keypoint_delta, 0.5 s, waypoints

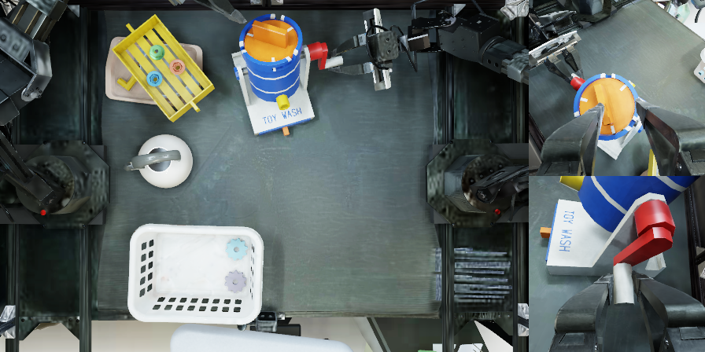R 151 759 248, -87 49 -9, -23 -23 95, 17. L -22 559 268, 65 56 -51, -58 -7 -81, 31. Camera 870, 1 100 1, 100 -1 0

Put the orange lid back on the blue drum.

R510448469498498510504506478 L500500500498500497503500504
